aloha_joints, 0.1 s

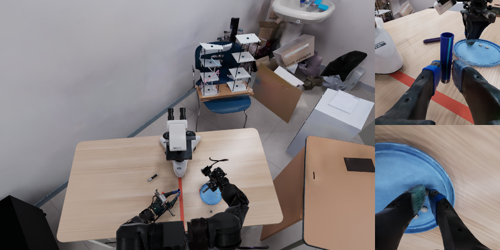R joints 37 27 -54 45 41 16 -59, 298 -194 15, 1 1 -100, 55 -84 -1, 8. L joints -18 -16 65 28 -15 -17 -66, 264 10 81, 54 -84 1, -84 -54 0, 12. Camera -114 -37 1285, 56 -3 -83, -9 -100 -2
[-0.319, -0.281, 1.142, 0.486, -0.256, -0.301, -1.160, 0.13, 0.643, 0.464, -0.945, 0.791, 0.721, 0.280, -1.024, 0.08]

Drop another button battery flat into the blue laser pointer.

[-0.319, -0.281, 1.142, 0.486, -0.256, -0.301, -1.160, 0.00, 0.622, 0.545, -0.913, 1.081, 0.777, 0.163, -1.216, 0.04]
